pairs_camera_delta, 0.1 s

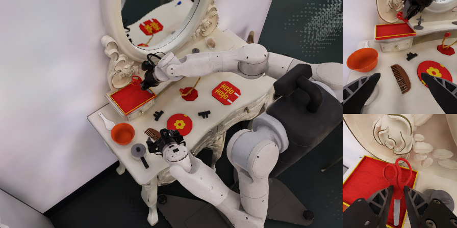R -131 -137 1354, -56 19 81, 51 -69 51, 21. L -51 94 1241, -30 -33 90, 92 -34 18, 82. Camera 1357, 0 -52 -85

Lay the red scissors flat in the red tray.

R: position x=+0 y=+3 z=+3 rotation rx=-0.1 ry=+0.1 rz=+0.0 grip=-21
